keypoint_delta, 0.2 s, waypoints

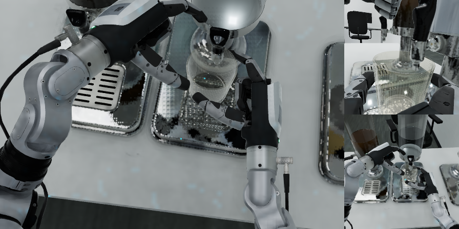R 77 681 322, -84 3 54, 54 -9 84, 82, tips 12 86 174, 11 189 178, -1 112 104, -22 117 102, -41 127 102. L 26 574 317, 85 48 -23, 29 -6 95, 96, tips 13 82 167, 16 200 176, 17 111 101, 38 117 97, 57 126 94. Camera 809, 0 94 35, 100 0 0

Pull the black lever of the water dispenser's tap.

R501497500514497522488500481i500500500
